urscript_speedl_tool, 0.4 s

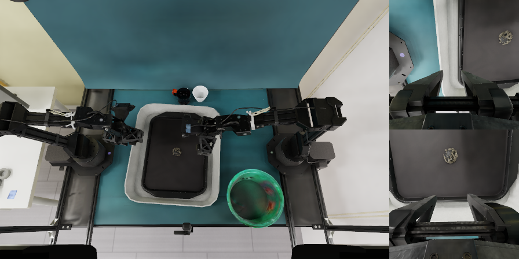R 17 891 323, -36 93 3, 7 0 100, 52. L -271 894 317, 12 99 -1, 99 -12 -5, 32. Camera 1065, 0 92 39, 100 0 0

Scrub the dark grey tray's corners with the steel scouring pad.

halt
